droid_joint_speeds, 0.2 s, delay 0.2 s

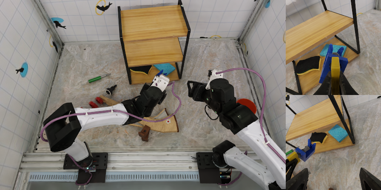R joints 30 43 45 -30 9 33, 258 -188 257, 83 29 -47, 8 -91 -41, 66. L joints -63 91 54 13 -39 1, 303 -36 207, 89 -33 -32, -41 -87 -27, 9. Camera -179 5 951, 49 3 -87, 0 -100 -4

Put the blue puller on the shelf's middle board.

[-0.15, -0.40, -0.31, 0.58, -0.19, -0.44, 0.31, -0.06, 0.40, 0.09, 0.75, -0.35, 0.07, 1.00]
